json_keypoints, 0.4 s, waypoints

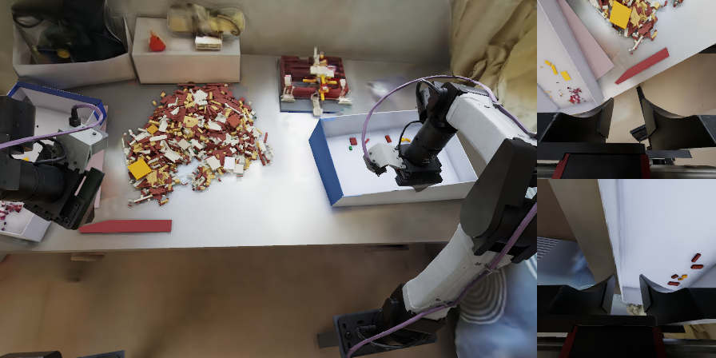R 302 -452 75, -12 0 -99, 99 0 -12, 48. L 275 261 141, 33 -24 -91, -58 -81 0, 57. Camera 0 28 726, 45 -18 -88, -15 -98 12
{"right": {"points": [316.3, -452.0, 194.2, 268.3, -451.5, 79.1, 335.5, -451.8, 71.0]}, "left": {"points": [234.9, 290.6, 250.6, 252.6, 230.2, 141.4, 297.5, 292.7, 141.3]}}

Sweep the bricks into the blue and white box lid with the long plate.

{"right": {"points": [286.5, -463.6, 264.7, 244.2, -437.3, 150.4, 311.7, -438.2, 145.2]}, "left": {"points": [234.9, 290.6, 250.6, 252.5, 230.1, 141.4, 297.5, 292.8, 141.3]}}
